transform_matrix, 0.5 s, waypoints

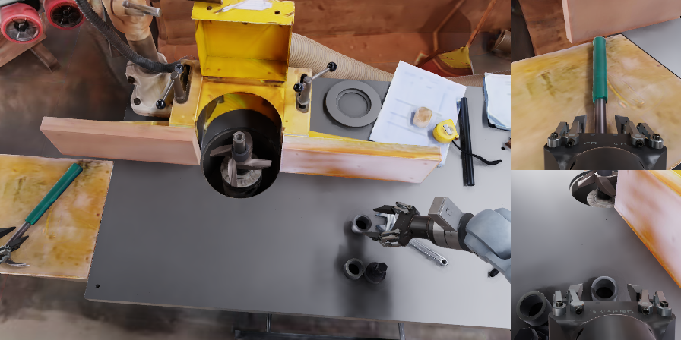R 465 -212 68, 28 58 -76, 90 -44 0, 64. L 390 658 17, 67 -36 -65, -47 -88 0, 43. Camera 133 45 1064, 41 3 -91, 7 -100 0
right matrix: 0.332 0.900 0.283 0.465 0.687 -0.436 0.581 -0.212 0.646 0.002 -0.763 0.068; gripper: 0.064
left matrix: 0.573 -0.475 0.668 0.390 -0.306 -0.880 -0.363 0.658 0.760 0.004 -0.650 0.017; gripper: 0.043

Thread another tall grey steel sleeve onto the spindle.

right matrix: 0.337 0.899 0.281 0.471 0.689 -0.439 0.577 -0.201 0.642 -0.001 -0.767 0.022
left matrix: 0.572 -0.471 0.672 0.369 -0.303 -0.882 -0.360 0.644 0.762 0.002 -0.647 0.079; gripper: 0.045
